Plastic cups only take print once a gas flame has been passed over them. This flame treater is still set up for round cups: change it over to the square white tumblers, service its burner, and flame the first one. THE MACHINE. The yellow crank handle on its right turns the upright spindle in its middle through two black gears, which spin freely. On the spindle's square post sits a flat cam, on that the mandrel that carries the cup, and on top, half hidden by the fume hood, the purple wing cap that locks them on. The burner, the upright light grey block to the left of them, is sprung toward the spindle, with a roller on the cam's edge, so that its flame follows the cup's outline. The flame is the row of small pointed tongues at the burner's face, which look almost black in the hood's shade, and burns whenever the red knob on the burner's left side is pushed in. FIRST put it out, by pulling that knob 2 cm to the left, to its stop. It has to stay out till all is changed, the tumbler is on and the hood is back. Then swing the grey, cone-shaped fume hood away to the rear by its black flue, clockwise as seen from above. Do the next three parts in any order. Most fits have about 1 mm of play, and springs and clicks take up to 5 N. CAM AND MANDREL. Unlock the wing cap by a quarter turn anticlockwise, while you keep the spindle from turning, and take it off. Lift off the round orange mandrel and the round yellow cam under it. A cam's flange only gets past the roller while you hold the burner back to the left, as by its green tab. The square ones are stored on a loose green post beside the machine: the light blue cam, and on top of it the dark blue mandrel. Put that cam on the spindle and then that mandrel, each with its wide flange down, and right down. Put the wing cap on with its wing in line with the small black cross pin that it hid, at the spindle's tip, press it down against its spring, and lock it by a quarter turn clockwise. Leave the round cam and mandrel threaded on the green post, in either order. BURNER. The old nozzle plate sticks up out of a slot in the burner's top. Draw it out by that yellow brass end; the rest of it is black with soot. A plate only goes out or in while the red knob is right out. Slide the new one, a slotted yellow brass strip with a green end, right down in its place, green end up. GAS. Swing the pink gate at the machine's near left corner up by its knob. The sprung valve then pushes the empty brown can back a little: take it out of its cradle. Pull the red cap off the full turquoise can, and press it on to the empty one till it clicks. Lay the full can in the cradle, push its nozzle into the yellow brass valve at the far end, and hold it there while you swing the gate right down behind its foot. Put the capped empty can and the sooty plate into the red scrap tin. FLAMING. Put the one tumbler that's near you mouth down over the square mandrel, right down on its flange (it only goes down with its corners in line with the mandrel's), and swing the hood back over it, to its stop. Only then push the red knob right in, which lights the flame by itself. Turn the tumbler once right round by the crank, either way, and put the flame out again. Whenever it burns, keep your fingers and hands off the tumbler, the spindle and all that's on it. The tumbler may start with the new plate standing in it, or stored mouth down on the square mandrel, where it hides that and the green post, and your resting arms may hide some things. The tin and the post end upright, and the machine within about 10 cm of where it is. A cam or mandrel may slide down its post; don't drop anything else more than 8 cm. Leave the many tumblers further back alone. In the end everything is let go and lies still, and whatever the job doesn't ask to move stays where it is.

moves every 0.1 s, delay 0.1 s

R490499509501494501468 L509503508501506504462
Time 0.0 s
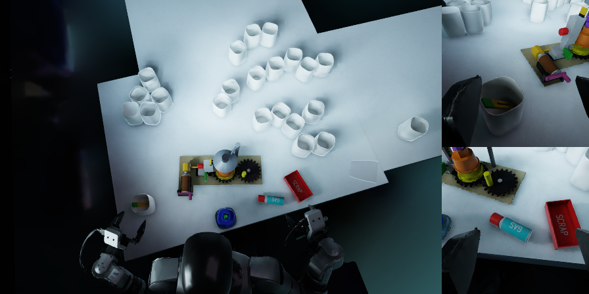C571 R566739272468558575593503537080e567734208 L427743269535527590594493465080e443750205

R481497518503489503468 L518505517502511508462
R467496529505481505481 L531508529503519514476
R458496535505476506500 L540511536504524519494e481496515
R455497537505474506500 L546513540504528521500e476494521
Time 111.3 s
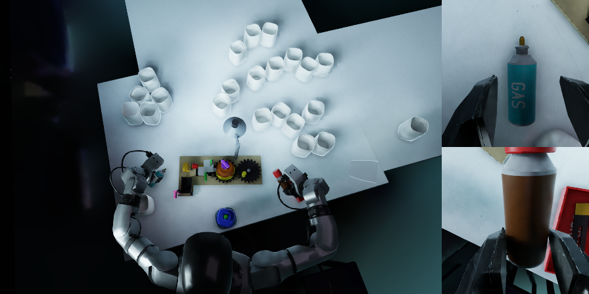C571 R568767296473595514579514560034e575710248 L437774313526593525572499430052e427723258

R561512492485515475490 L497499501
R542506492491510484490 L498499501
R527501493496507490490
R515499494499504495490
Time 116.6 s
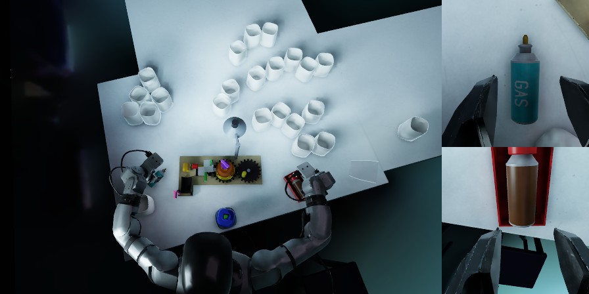C571 R585767295500600502589499546043e572710254 L436775314525593526572500431052e427724258

L502518501
L500513501
L501513501
L502515502
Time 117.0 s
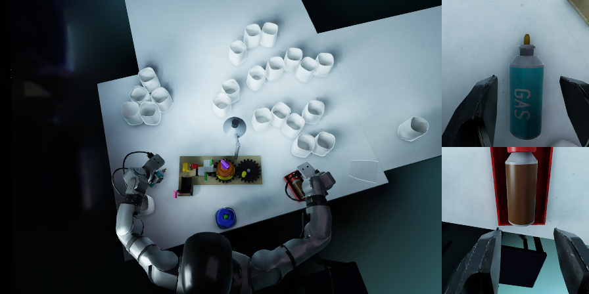C571 R585767294500600502589499546043e572710254 L436780314525593526572500431052e429726259

L503518502
L501515501
L502510499500501500460
L500505498500501500460
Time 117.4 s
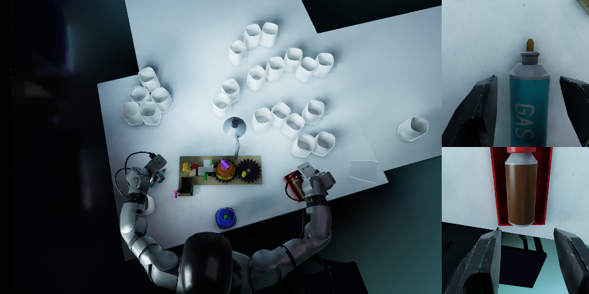C571 R585767294500600502589499546043e572710254 L437784315525593526572500431039e431728260

L501503498500501500462
L501502499500500500468
L501502499500500500468
L501503499499500500468
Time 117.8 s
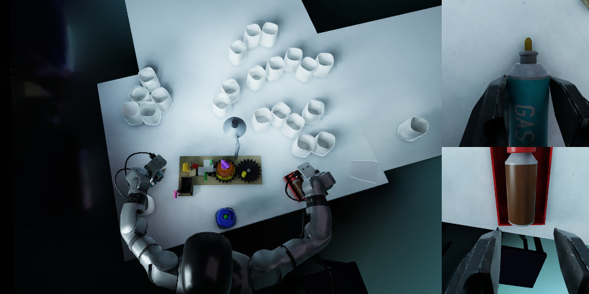C571 R585767294500600502589499546043e572710254 L437785315525593526572500431034e430728260

L502489499
L501477498
L503466498
L504462500
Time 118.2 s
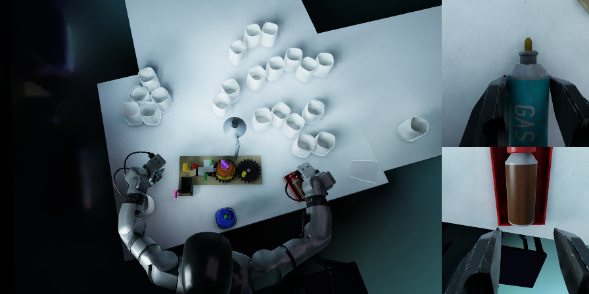C571 R585767294500600502589499546043e572710254 L436780315524594526572501431034e429727260

L504475500
L504489499
L503497500
L502497501
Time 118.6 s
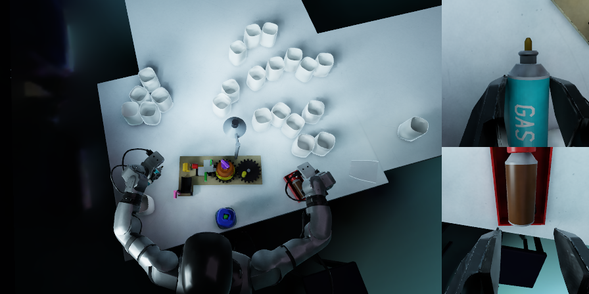C571 R585767294500600502589499546043e572710254 L437773315524594526572501431034e428723259

L501497501
L501497501
L501498501
L501498501
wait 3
